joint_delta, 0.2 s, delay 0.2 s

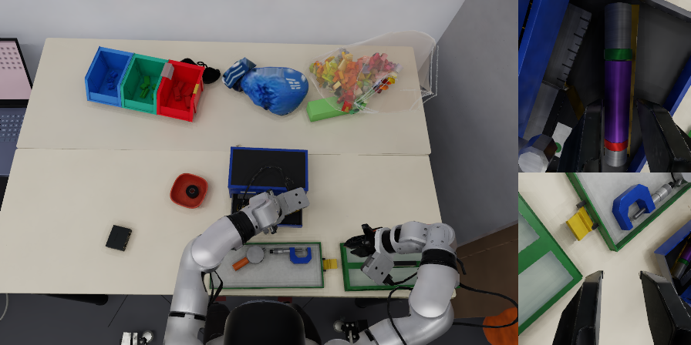R joints -89 -81 104 40 -3 -86 23, 246 -204 113, 0 58 -81, 43 73 53, 24. L joints -98 13 -84 41 -63 60 -27, 342 -35 45, 19 -23 -95, -92 -39 -9, 20. Camera 63 20 1018, 37 0 -93, 3 -100 2

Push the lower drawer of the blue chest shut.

R500500500500500500500501 L474575541379453562553525
